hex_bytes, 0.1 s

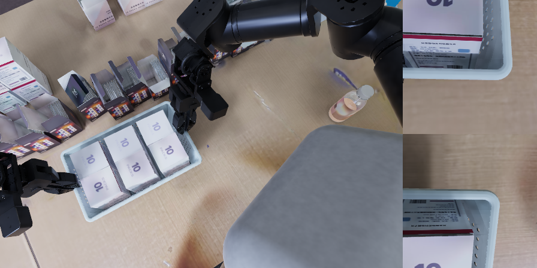R -53 758 248, -14 92 -37, -83 -31 -46, 3. L -343 755 89, 34 94 -1, -83 30 -47, 3. Camera 882, 0 95 30, 100 0 0

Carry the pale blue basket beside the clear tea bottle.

82879A7E6800800800FFF820796828800800800FFF
